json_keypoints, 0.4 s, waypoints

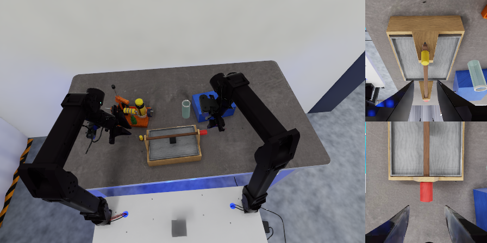R 306 -157 200, -1 31 -95, 100 5 0, 42. L 289 176 210, 3 -57 -82, 100 5 1, 27. Camera -127 -16 881, 55 -4 -83, -8 -100 -1
{"right": {"points": [307.6, -193.7, 314.4, 275.0, -158.2, 200.2, 337.0, -155.2, 200.3]}, "left": {"points": [284.7, 244.7, 308.3, 312.2, 177.5, 209.9, 265.4, 175.0, 209.7]}}

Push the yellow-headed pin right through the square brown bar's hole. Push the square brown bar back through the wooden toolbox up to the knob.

{"done": true}
